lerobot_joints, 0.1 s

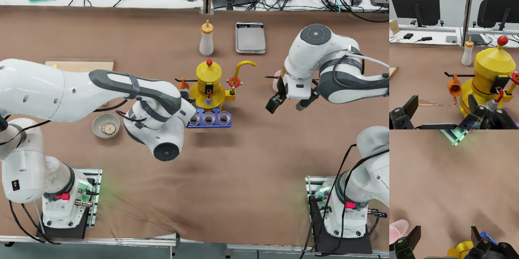R joints -75 52 126 -150 -44 107 -143, 262 -260 254, 1 0 -100, -69 72 -1, 84. L joints -71 -6 -3 -145 75 124 -134, 297 109 236, 85 2 -52, 4 -100 3, 85. Camera -285 17 1158, 44 2 -90, 3 -100 -1
{"right_j1.pos": -74.8, "right_j2.pos": 52.1, "right_j3.pos": 125.6, "right_j4.pos": -149.8, "right_j5.pos": -44.4, "right_j6.pos": 106.8, "right_j7.pos": -142.7, "right_grip.pos": 99, "left_j1.pos": -71.0, "left_j2.pos": -5.6, "left_j3.pos": -3.1, "left_j4.pos": -145.1, "left_j5.pos": 75.5, "left_j6.pos": 123.7, "left_j7.pos": -134.5, "left_grip.pos": 100}

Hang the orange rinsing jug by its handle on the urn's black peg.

{"right_j1.pos": -74.8, "right_j2.pos": 52.2, "right_j3.pos": 125.6, "right_j4.pos": -149.8, "right_j5.pos": -44.4, "right_j6.pos": 106.8, "right_j7.pos": -142.7, "right_grip.pos": 100, "left_j1.pos": -71.3, "left_j2.pos": -6.9, "left_j3.pos": -3.4, "left_j4.pos": -146.2, "left_j5.pos": 75.5, "left_j6.pos": 122.7, "left_j7.pos": -134.7, "left_grip.pos": 100}
